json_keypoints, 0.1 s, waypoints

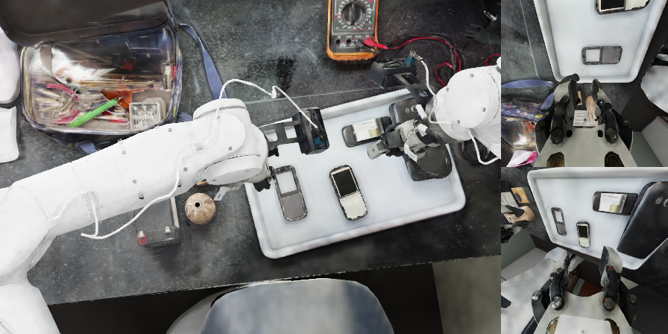R 382 -231 132, -5 40 -92, 16 -90 -40, 58. L 382 -30 101, 2 -24 -97, -99 -15 1, 20. Camera 192 17 1148, 18 -2 -98, -11 -99 0
{"right": {"points": [387.7, -278.6, 241.9, 375.8, -196.0, 147.3, 388.6, -266.1, 116.4]}, "left": {"points": [379.7, -0.7, 217.1, 362.5, -32.8, 101.0, 402.5, -26.8, 100.4]}}

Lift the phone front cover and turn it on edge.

{"right": {"points": [413.6, -293.9, 262.7, 401.2, -205.9, 173.2, 412.8, -274.6, 138.0]}, "left": {"points": [387.5, -34.0, 202.3, 369.2, -50.4, 83.2, 408.7, -44.2, 83.0]}}
